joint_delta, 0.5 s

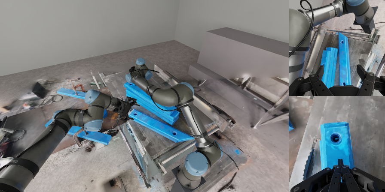R joints -83 -139 -48 -67 92 -8, 893 -389 170, 30 6 -95, 26 -96 3, 0. L joints -118 -95 -98 -53 49 120, 377 -174 358, -6 -72 -69, -41 65 -64, 88. Camera -154 29 993, 67 -33 -66, -44 -90 0

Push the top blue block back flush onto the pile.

R505473523557498521499 L511524493475496513499
